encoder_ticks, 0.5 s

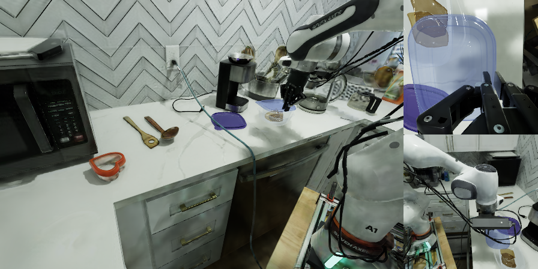R joints -38 -20 -6 -139 2 125 -105, 334 -310 132, 8 -3 -100, -86 51 -8, 12. Camera 137 527 468, 52 -67 -54, -77 -64 5
1619,1821,1977,462,2073,3467,853,12

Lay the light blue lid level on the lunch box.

1604,1959,1940,612,2071,3453,803,0
